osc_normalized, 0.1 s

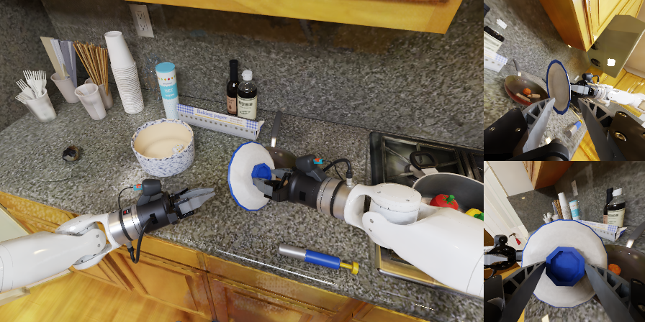R 538 27 149, 43 85 -32, 79 -52 -32, 60. L 457 141 143, 53 -84 13, -72 -36 59, 40. Camera 87 -15 668, 68 15 -72, 21 -98 0

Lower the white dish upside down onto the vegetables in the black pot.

[-0.005, -0.063, 0.054, -0.032, 0.008, -0.005, 0.51, 0.012, 0.075, -0.010, 0.029, 0.027, 0.049, -0.94]
